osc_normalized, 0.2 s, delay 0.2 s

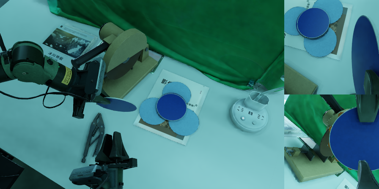R 230 -107 239, 85 52 4, 40 -71 58, 25. L 302 -42 281, 32 -51 -80, -92 -37 -13, 3. Camera 106 -265 829, 41 23 -88, 50 -87 1

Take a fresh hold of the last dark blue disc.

[0.000, 0.000, 0.000, 0.000, 0.000, 0.000, 0.49, -0.004, -0.001, 0.002, 0.215, -0.330, -0.545, 1.00]
